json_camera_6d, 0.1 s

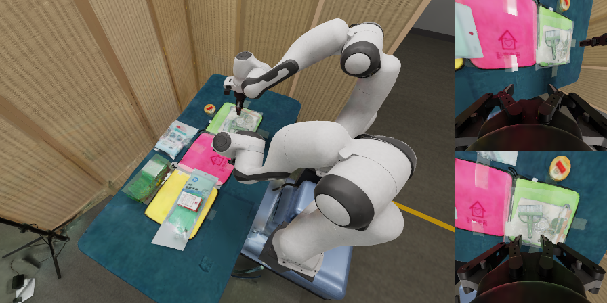R 69 -236 1190, 0 55 84, 25 -81 53, 43. L 60 2 1024, 24 10 96, 41 -91 -1, 78. Camera 1051, 0 -54 -84
{"right": {"position": [0.069, -0.236, 1.190], "rotation": [-0.967, -0.214, 0.135, 0.253, -0.810, 0.528], "gripper": 0.043}, "left": {"position": [0.060, 0.002, 1.024], "rotation": [-0.880, -0.394, 0.265, 0.407, -0.913, -0.006], "gripper": 0.078}}

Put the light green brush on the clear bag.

{"done": true}
